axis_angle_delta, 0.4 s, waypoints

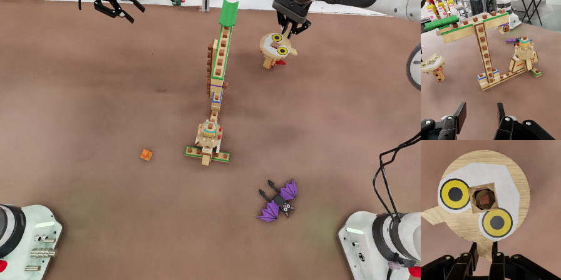R 725 -306 119, -1 -1 -100, 65 76 -1, 22. L 615 222 277, -40 -75 -52, -82 55 -16, 46. Camera 5 1 790, 37 -2 -93, 2 -100 3

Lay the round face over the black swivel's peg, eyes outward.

right position: 0.1 -0.1 -1.2; rotation: 0.77 -0.28 -0.57 0.9; gripper: 0.0
left position: 0.0 0.0 0.0; rotation: 0.91 0.22 -0.35 0.1; gripper: 4.6
